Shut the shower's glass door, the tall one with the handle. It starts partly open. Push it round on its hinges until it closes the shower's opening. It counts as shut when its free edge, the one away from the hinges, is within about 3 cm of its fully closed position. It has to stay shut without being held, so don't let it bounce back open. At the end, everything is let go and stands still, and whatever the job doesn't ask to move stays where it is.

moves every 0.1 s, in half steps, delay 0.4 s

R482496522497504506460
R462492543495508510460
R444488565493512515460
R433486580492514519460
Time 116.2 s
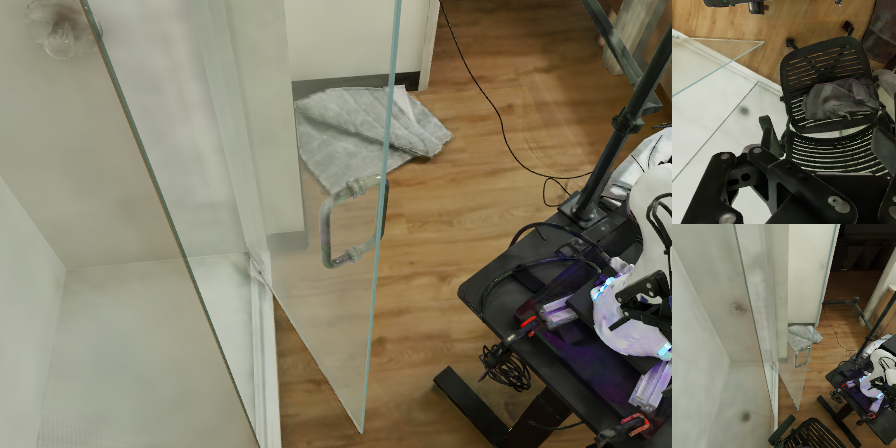C556 R592680321477597504552516416088e685630408

R430486586492514521460
R446488567494510518460
R448490568494510518460
R443488571494510518466
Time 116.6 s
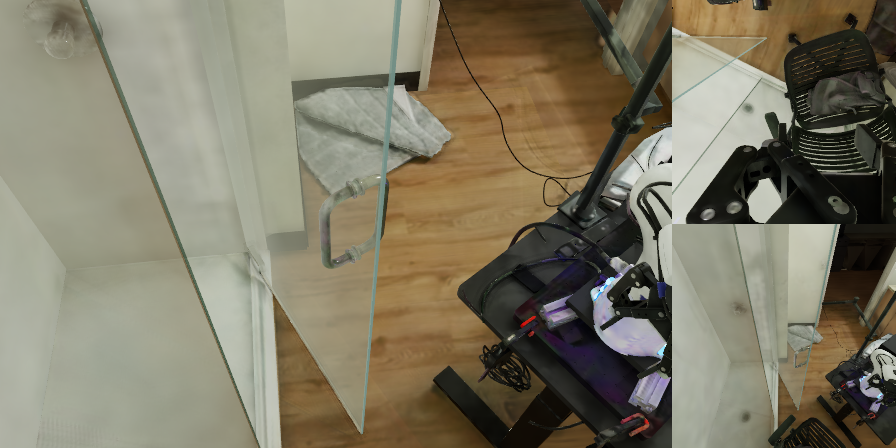C556 R587679326474596503547515413054e687632410

R433486578494510520476
R446490567495508516486
R446490569494508518495
R441488571494510518500
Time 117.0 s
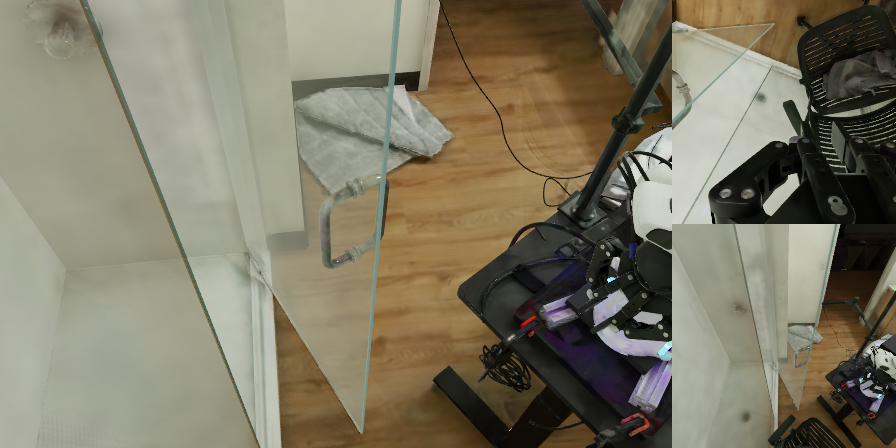C556 R578677337465594501539515409009e692636411

R435486578494510520500
R448490566497508516500
R446490567497508516500
R443488571496510518500
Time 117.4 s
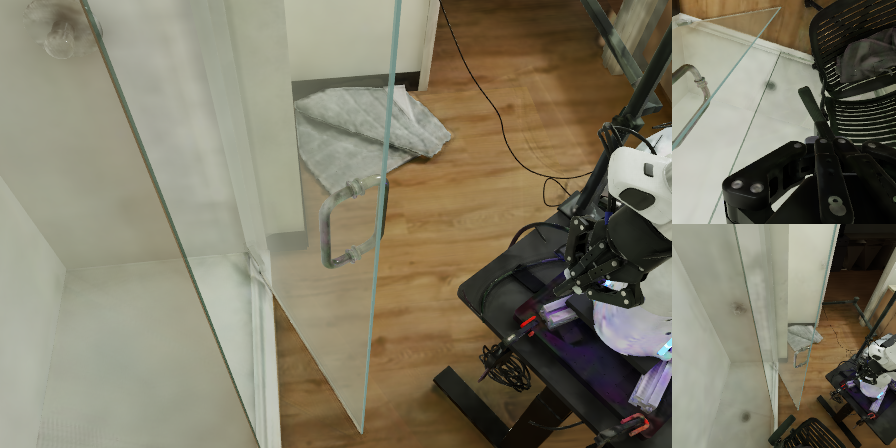C556 R571676345460591499533514407000e696639411

R434486580496512520500
R448490568499508516500
R448490570499508516500
R445488571496508518500
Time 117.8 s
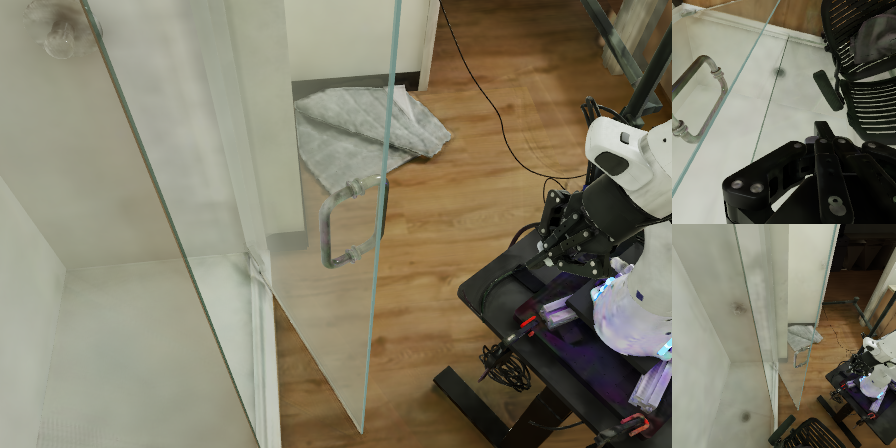C556 R563674354453588498526512404000e698641410

R437486579496510518500
R450490568497508514500
R448490568499510514500
R442490569499510516500
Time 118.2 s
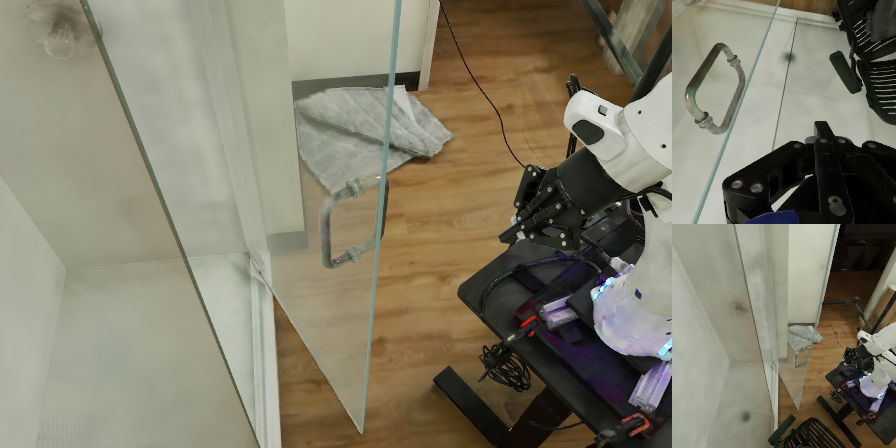C556 R555672363446584499519511403000e700641408

R431488578498512518500
R442494565499510514500
R440494567499510512500
R436492568499510514500
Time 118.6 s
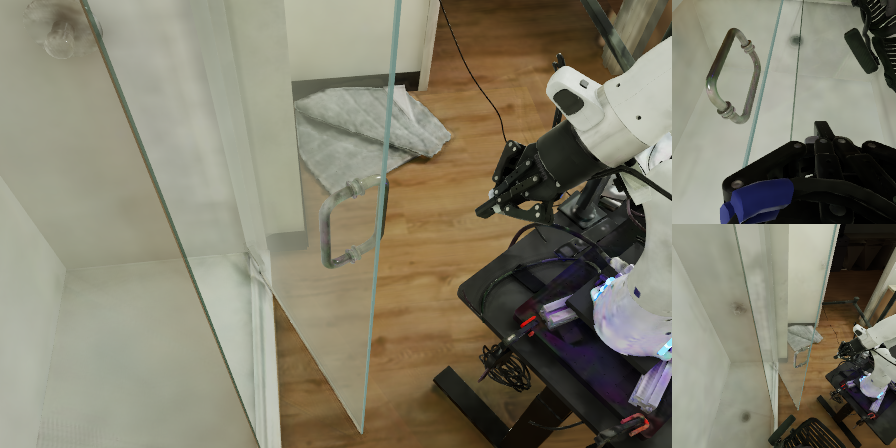C556 R548670372440580498513508401000e700641406

R429490578497512516500
R440492567499510512500
R438492569499512512500
R431488570499512514500
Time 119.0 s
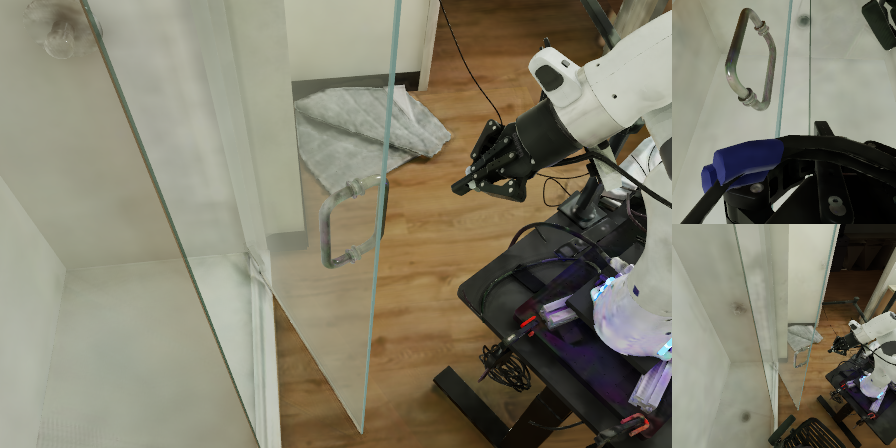C556 R540668382433574499506505400000e699638403

R427484576499514514500
R419484579499514514500
R413484578499514512500
R430488560501510508500
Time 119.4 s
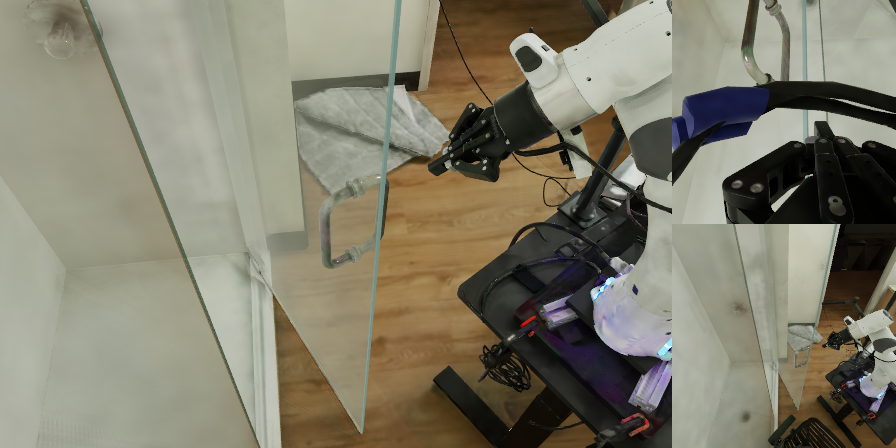C556 R533667389428570500501501400000e696635402

R433490552504506504500
R436490546504504500500
R440490537
R445490527
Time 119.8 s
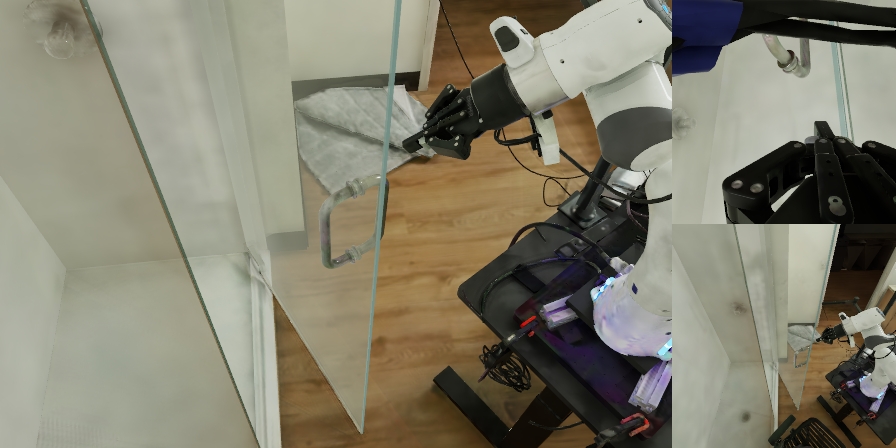C556 R523666399424565502495498400000e689629400

R453492512
R459494504506498501500
R464494499
R466494497
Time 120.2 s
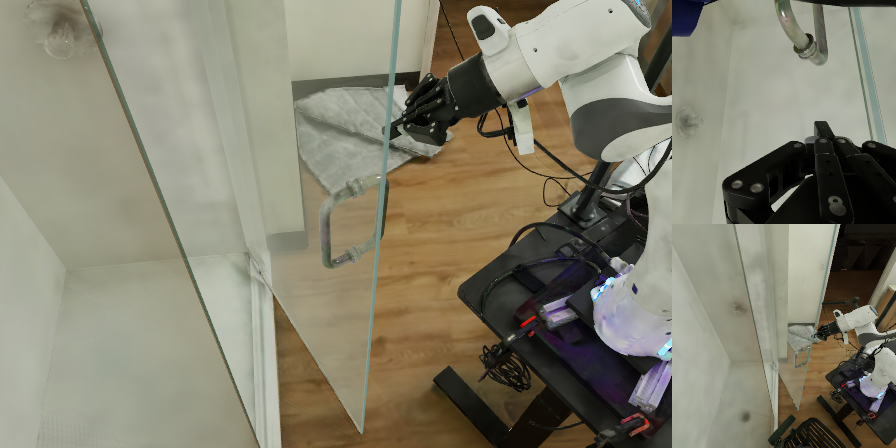C556 R518665403424565504493498400000e683626399

R466492495
R464492495
R461492490
R455492486
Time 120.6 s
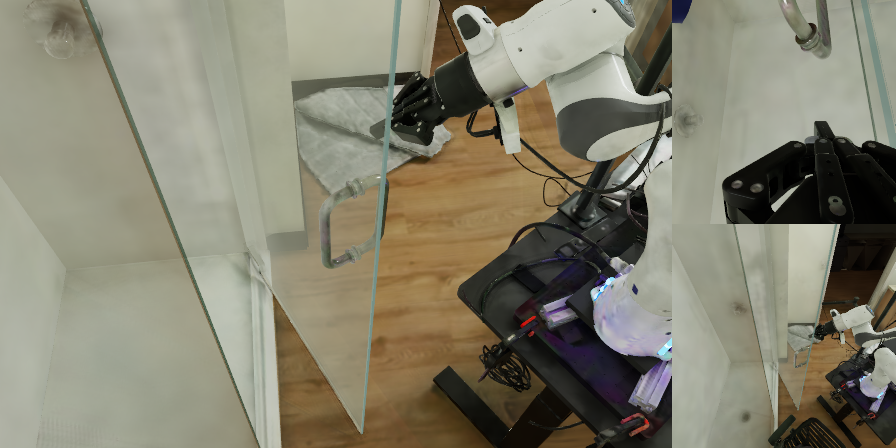C556 R514665402424565504494499400000e679623399

R448492479
R442492477
R434492472
R428492469
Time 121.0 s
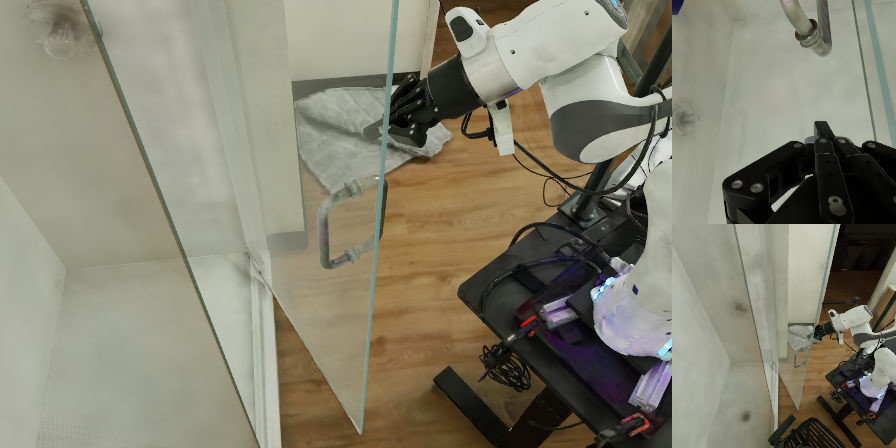C556 R512665402424565504494500400000e676622399

R421492467
R415492464498504502500
R409492464
R405492461
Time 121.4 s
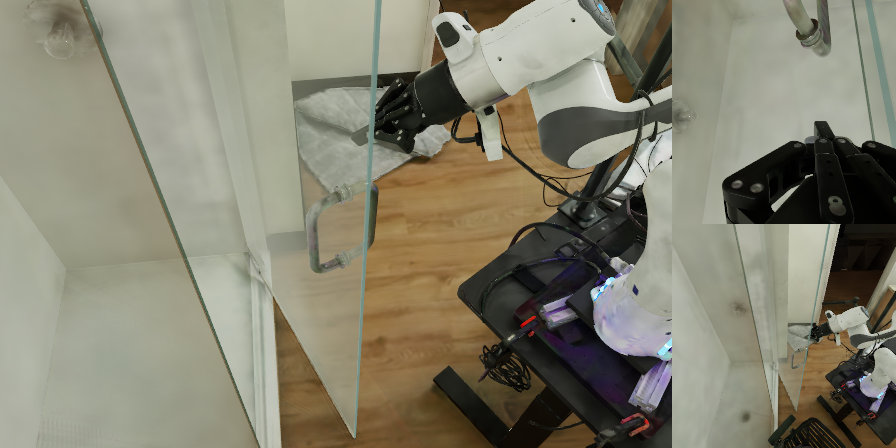C556 R505665398424565505495501400000e669619397

R403492463
R403492463
R403492465
R403492467
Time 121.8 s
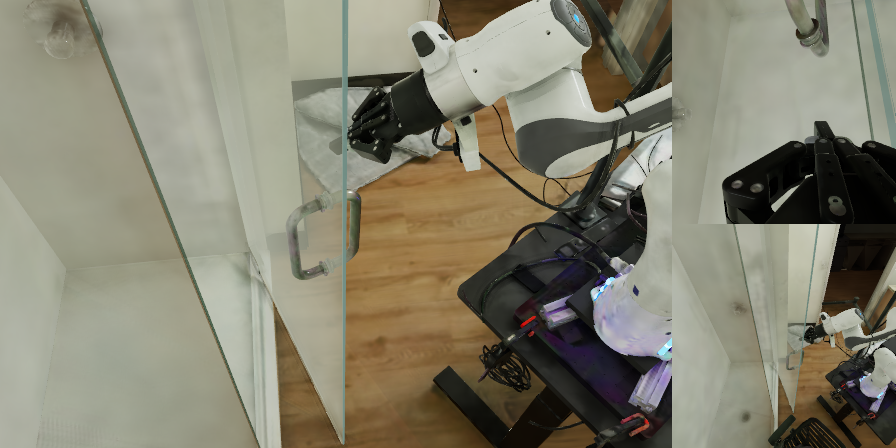C556 R496665394424565505494500400000e660617395

R402494469500504502500
R402494473
R404494475
R404494475
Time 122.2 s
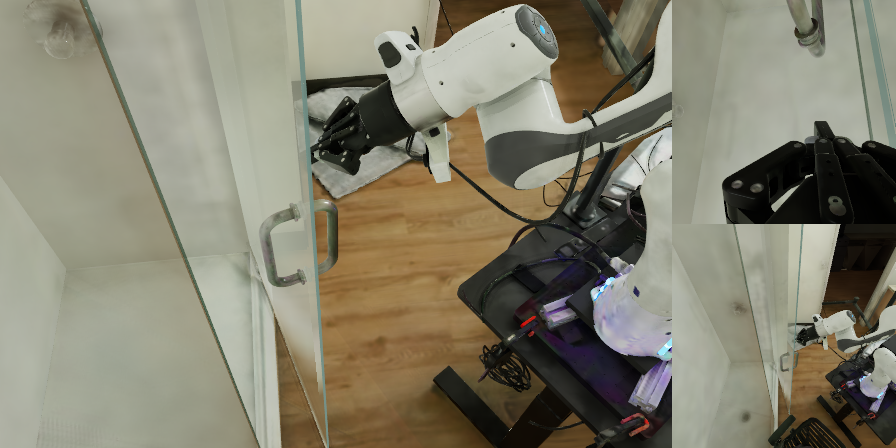C556 R487665389424565505494500400000e650615392

R406494477
R407494480
R411494484
R415494488
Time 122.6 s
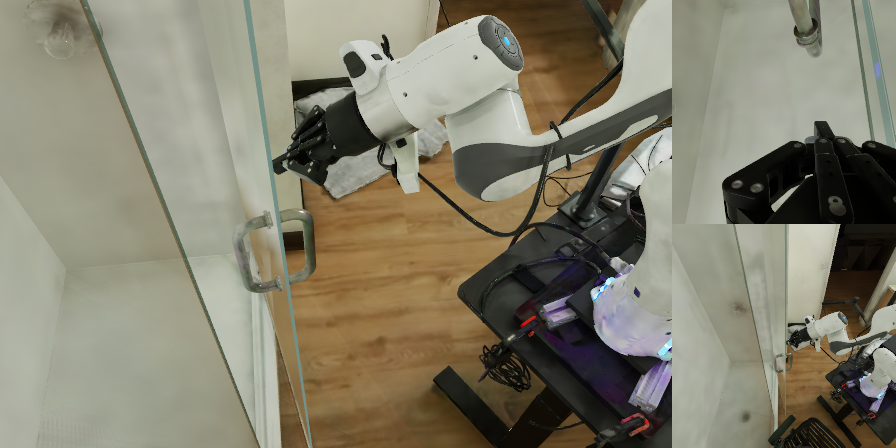C556 R475665385424565506493500400000e638615387

R420492493
R426492495
R432492496
R438494496
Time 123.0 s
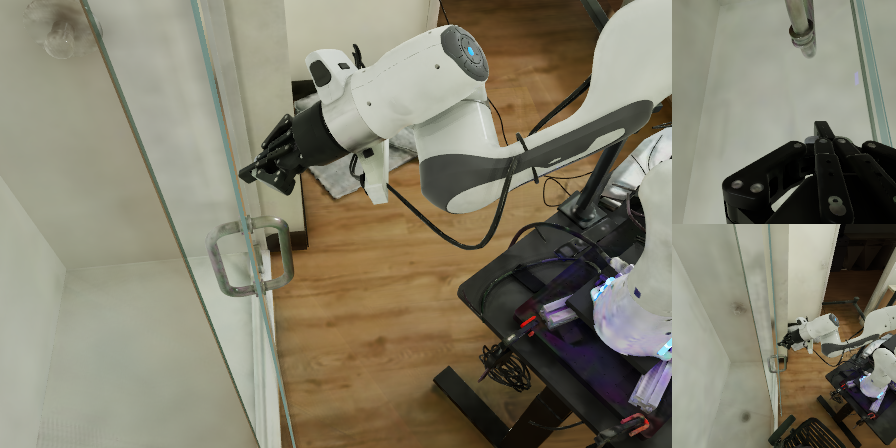C556 R467666382424565505492499400000e630616384

R450494497
R456496498
R462496501
R466496501
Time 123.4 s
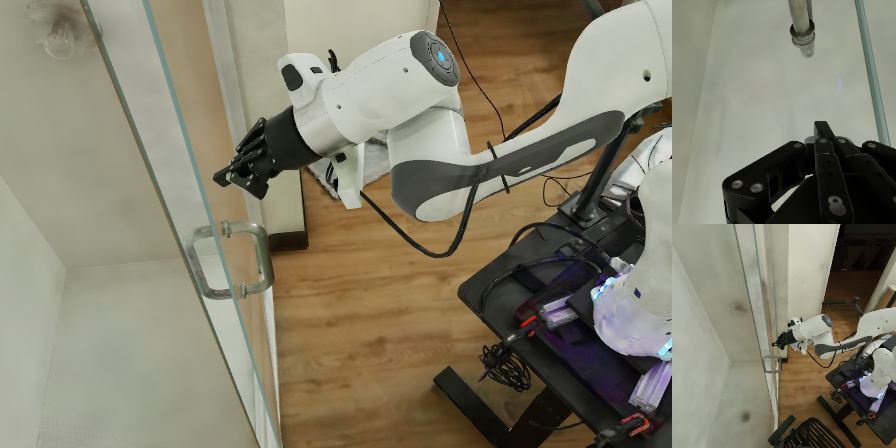C556 R458665381423564506492499400000e622617380

R472496501
R472496501
R470496501
R472498501
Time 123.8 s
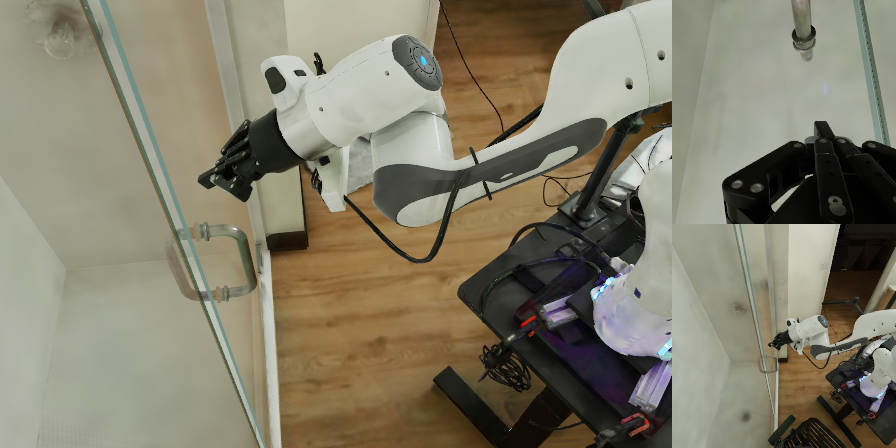C556 R454665380423564506492499400000e619619379

R476498504
R480498504
R484498505
R488498505
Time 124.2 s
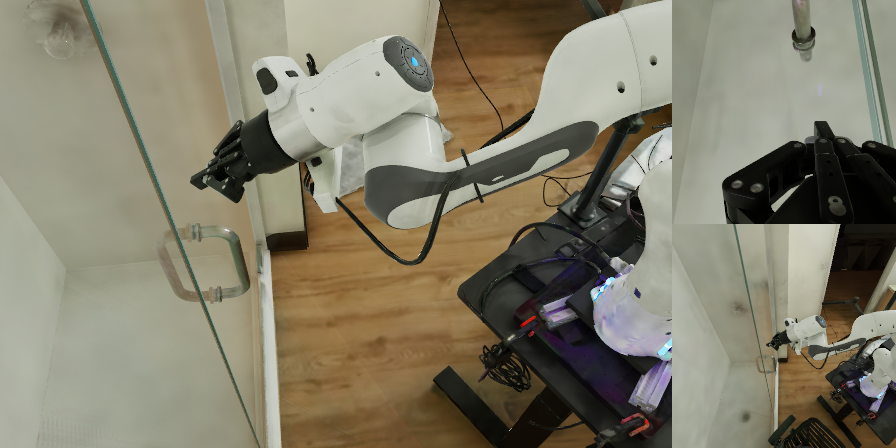C556 R452665379423563506492499400000e617619378

R487498507
R489498507
R490498505
R492498503
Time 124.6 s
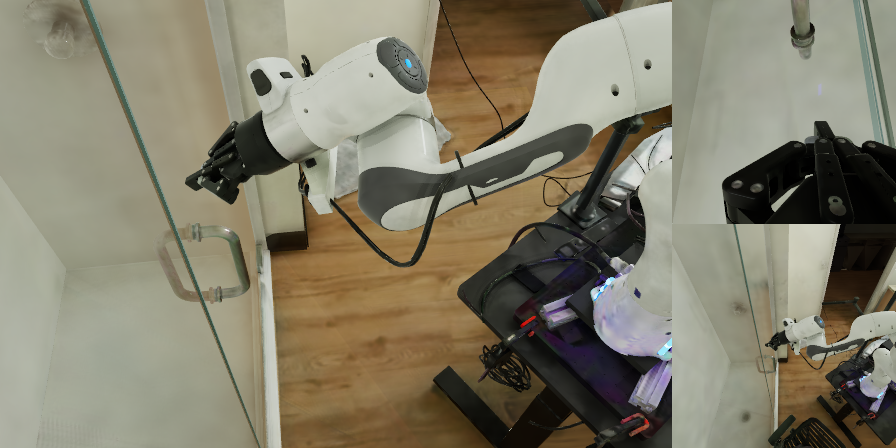C556 R451665379423563506492499400000e616620377

R494500501
hold
hold
hold
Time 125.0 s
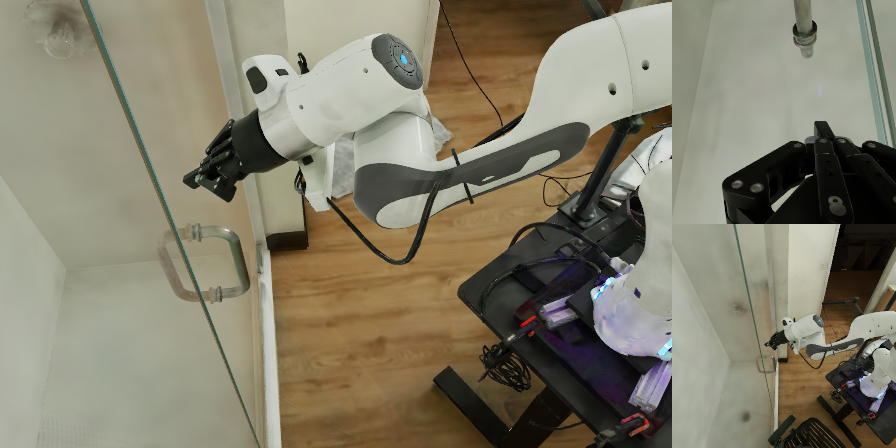C556 R450665380424564506492500400000e615620377

hold
hold
hold
hold
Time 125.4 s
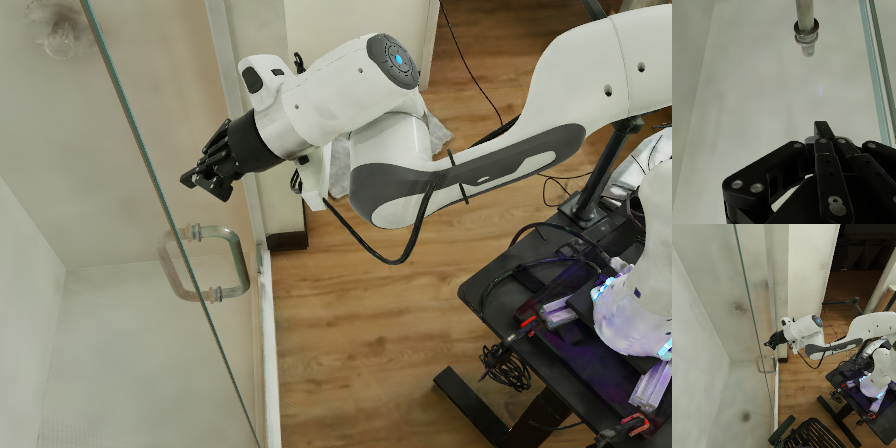C556 R449665380424564506492501400000e614620377

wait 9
R526480498498502500540
R549460496498502500540
R581438493500502500540
R607424492500502498540
R617424491498502498540
R617430491498502498540
R587460494498502498540
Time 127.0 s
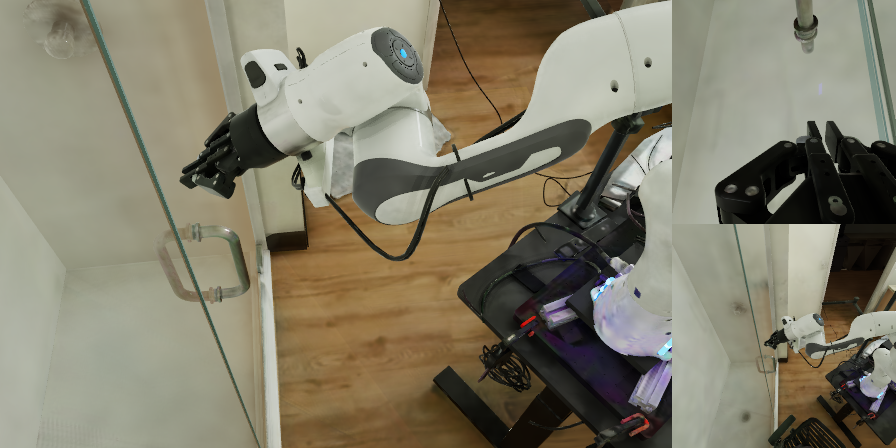C556 R453658380423564506492501400027e620618379

R557488495498502498537
R528510497498502498528
R510520499500504498518
R502520498500504500509
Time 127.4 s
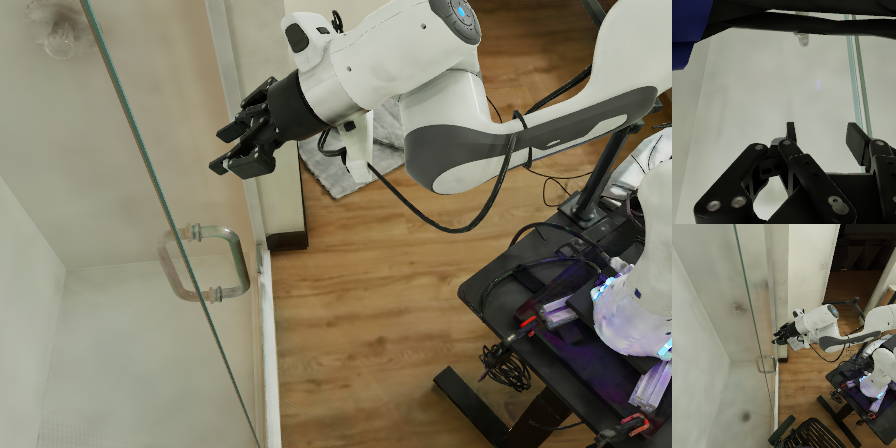C556 R467646379423564506493500400064e631615383

R500514498
R500508498
hold
hold
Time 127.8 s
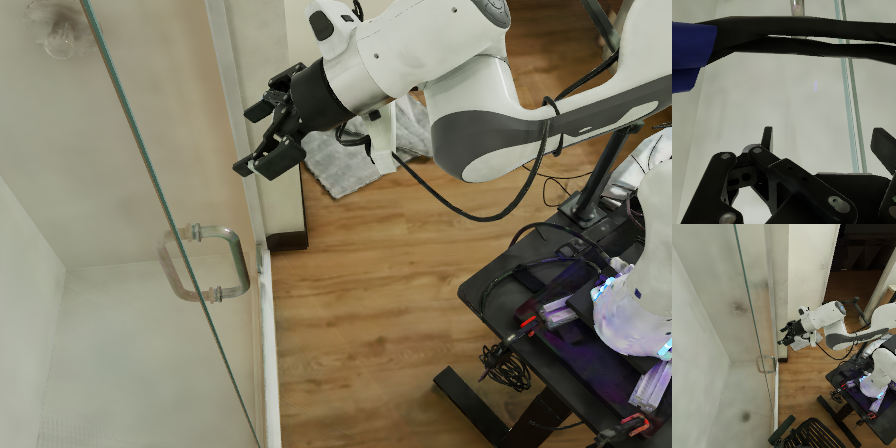C556 R470647379424565505493500400088e635615385

R498496504
R498498504
hold
hold
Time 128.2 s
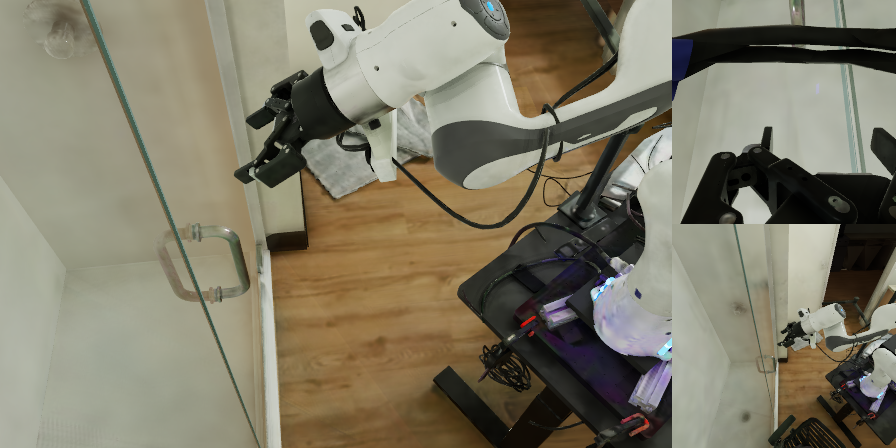C556 R470648378424565506491500400088e635615385

hold
hold
hold
hold
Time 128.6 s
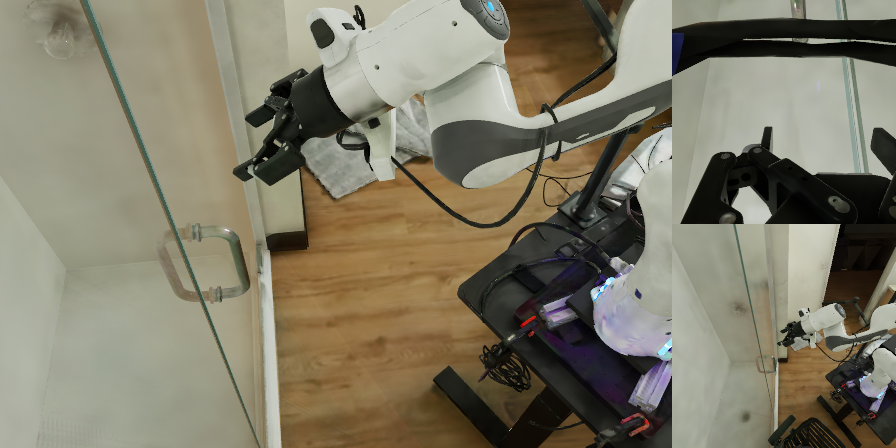C556 R470648379424564506491500400088e635615385

hold
hold
hold
hold
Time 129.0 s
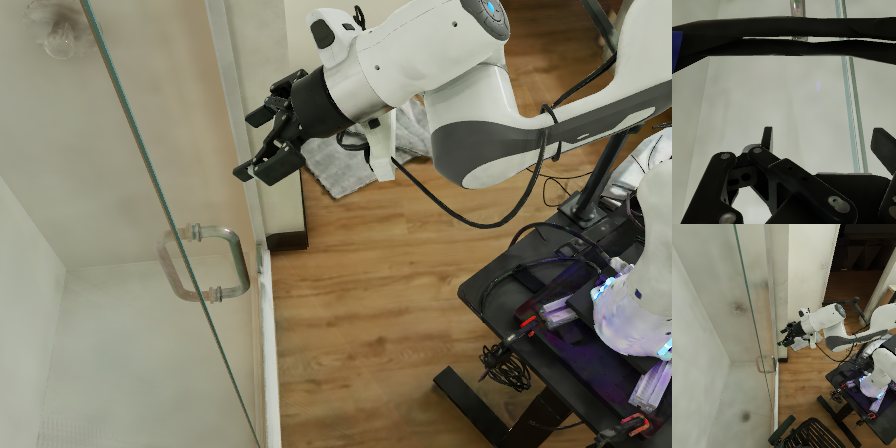C556 R470648378424564506491500400088e635615385

hold
hold
hold
hold
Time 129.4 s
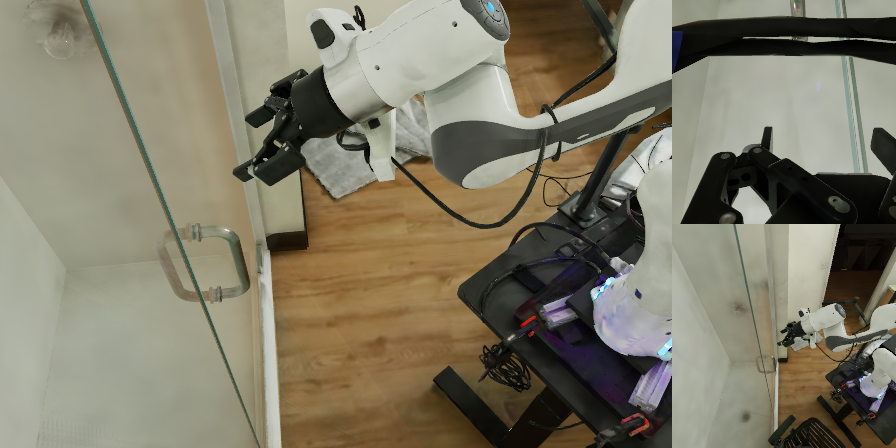C556 R470648378424564506491500400088e635615385

hold
hold
hold
hold
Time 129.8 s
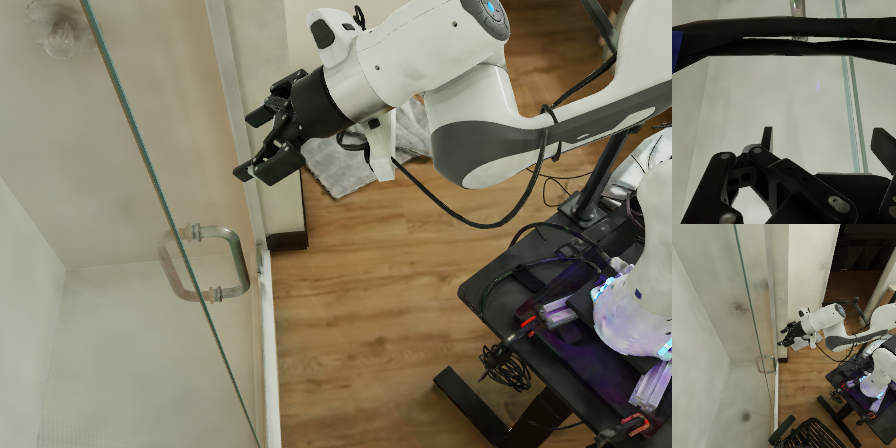C556 R470648378424564506491500400088e635615385

done
